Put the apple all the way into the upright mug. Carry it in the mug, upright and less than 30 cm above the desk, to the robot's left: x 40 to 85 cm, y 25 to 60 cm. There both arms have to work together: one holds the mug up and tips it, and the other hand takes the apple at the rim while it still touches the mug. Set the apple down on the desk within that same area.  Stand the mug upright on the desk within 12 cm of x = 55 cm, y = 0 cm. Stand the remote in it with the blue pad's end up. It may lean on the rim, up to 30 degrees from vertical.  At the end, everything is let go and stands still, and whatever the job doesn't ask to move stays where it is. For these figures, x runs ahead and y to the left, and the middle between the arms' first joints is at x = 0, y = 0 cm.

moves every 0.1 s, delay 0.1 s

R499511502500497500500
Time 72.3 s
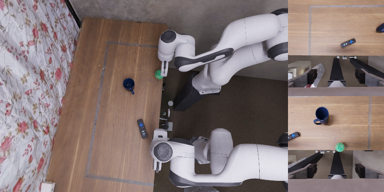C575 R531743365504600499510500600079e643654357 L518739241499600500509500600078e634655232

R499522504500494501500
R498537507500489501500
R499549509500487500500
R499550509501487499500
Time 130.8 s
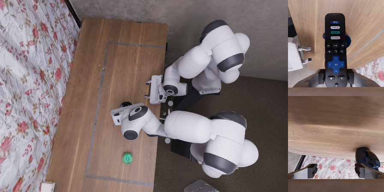C575 R503789338412546512492510401078e581655344 L473760306484571569403502475041e571654251

L488477516524502506500
L489484512519502505500
L490492511518502505500
L490497511517502504500
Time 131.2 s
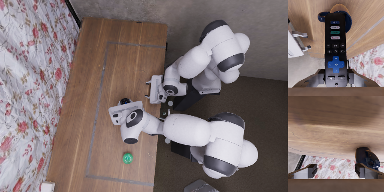C575 R503789338412546512492510401078e581655344 L470752311481550584403501477041e570654250

L490500511517502504500
L491501508512502503500
L491503507511502503500
L492503507512502504500
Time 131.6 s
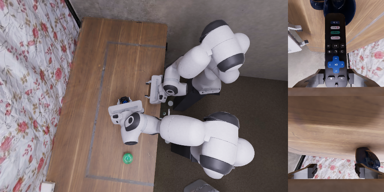C575 R503789338412546512492510401078e581655344 L469753313480539590403501478041e567656250

L493503506512502504500
L494503504508501502500
L494501502505501501500
L495498502503501501500
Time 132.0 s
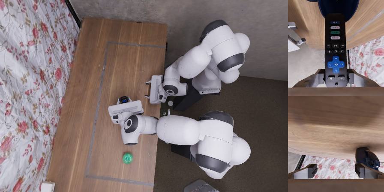C575 R503789338412546512492510401078e581655344 L468755314479531593402500478041e564657251

L496496502503501501500
L496496502503501500500
L497497501
L497499500
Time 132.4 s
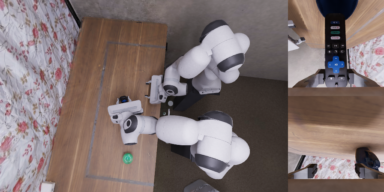C575 R503789338412546512492510401078e581655344 L468754315479529594402499479041e563658251

hold
hold
hold
hold
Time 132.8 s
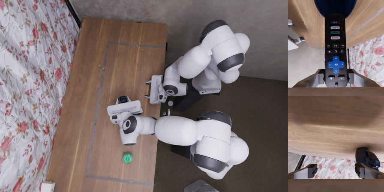C575 R503789338412546512492510401078e581655344 L467754315480528594402500479041e562658251

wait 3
L501512497
L502524495
L502538492
L502547491
L501538492
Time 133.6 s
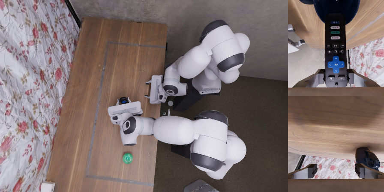C575 R503789338412546512492510401078e581655344 L467761313480528594402501479041e559661253

L500535494
L499529495
L499525496
L499517498
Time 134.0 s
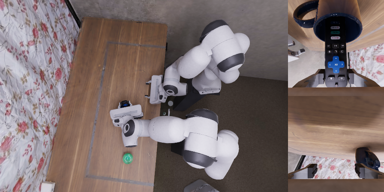C575 R503789338412546512492510401078e581655344 L468771311481529594402502479041e554664254

L498515498
L498513498
L498512498
L499512498
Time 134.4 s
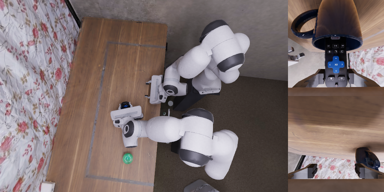C575 R503789338412546512492510401078e581655344 L468776311481529594402502479041e551667255

L499510498
L499510499
L499509499
L499510499
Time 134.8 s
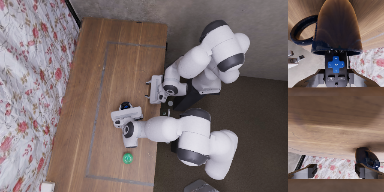C575 R503789338412546512492510401078e581655344 L468779310481529594402502479041e549668256

L499508499
L499505499
L499503499
hold
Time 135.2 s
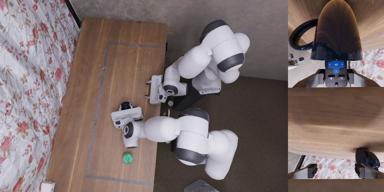C575 R503789338412546512492510401078e581655344 L468781310481529594402502479041e548670256

hold
hold
hold
hold
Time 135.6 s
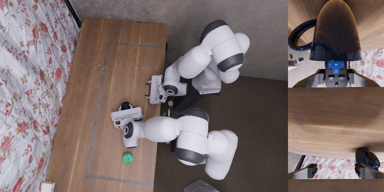C575 R503789338412546512492510401078e581655344 L468781310480528594402500479041e548670256

hold
hold
hold
L500499500500500500524
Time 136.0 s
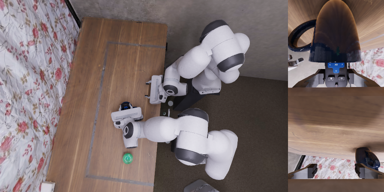C575 R503789338412546512492510401078e581655344 L468781310480528594402500479041e547670256

L500499500500500500524
L500499500500500500517
hold
hold
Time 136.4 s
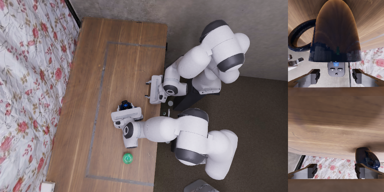C575 R503789338412546512492510401078e581655344 L468781310480528594402500479064e547670256

hold
hold
hold
L502494490500500500515
L504488480500500500515
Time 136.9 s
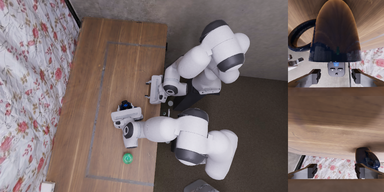C575 R503789338412546512492510401078e581655344 L468781310480528594402500479067e547670256

L507483471500500500507
L511479466
L515478467
L517478472
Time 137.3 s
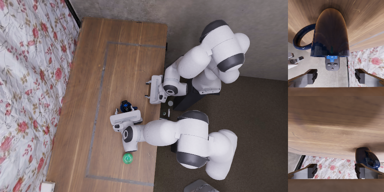C575 R503789338412546512492510401078e581655344 L466779303478527594403499477077e548668253

L517482479
L516485484499503499500
L515488487499503498500
L514490487499503498500
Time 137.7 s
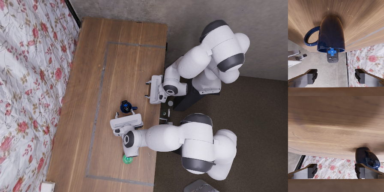C575 R503789338412546512492510401078e581655344 L468774297478526594403498477077e551665249

L514490487499502498500
L513490487499502498500
L513489487499502498500
L513490489499502498500
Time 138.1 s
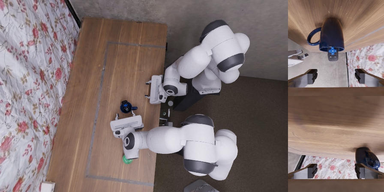C575 R503789338412546512492510401078e581655344 L468773294478527594403498477077e552664248

L513491491499502497500
L513493493499502497500
L512494495499502497500
L511494496499502497500
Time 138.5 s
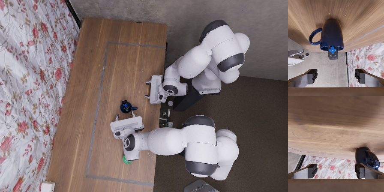C575 R503789338412546512492510401078e581655344 L469772293477527594403497477077e553663248

L511494496499502497500
L511494496499502497500
L509494496499502497500
L507495497
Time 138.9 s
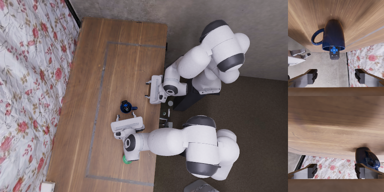C575 R503789338412546512492510401078e581655344 L471772292479528594402499479077e554663247

L504497499
hold
L500502502
L499503502
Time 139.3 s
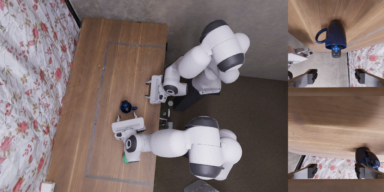C575 R503789338412546512492510401078e581655344 L472770291480528594402500479077e555661246

L498503503
L498503502
L498503501
L497503500
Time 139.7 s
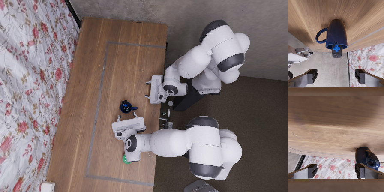C575 R503789338412546512492510401078e581655344 L472770292480528594402500480077e555661246

L497503500
L497503500
L497503501
L498503501
L498503501
L497502501
L497501500
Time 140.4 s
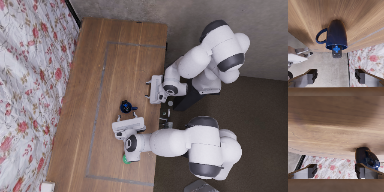C575 R503789338412546512492510401078e581655344 L472771292481528594402500480077e555662247

L498501500
hold
hold
hold
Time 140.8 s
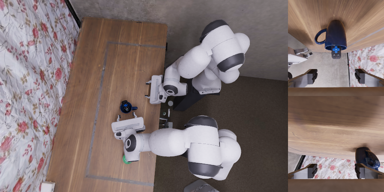C575 R503789338412546512492510401078e581655344 L472771292481528594402500480077e555662247

hold
hold
hold
hold
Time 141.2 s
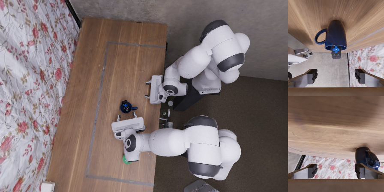C575 R503789338412546512492510401078e581655344 L472771292481528594402500480077e555662247

done
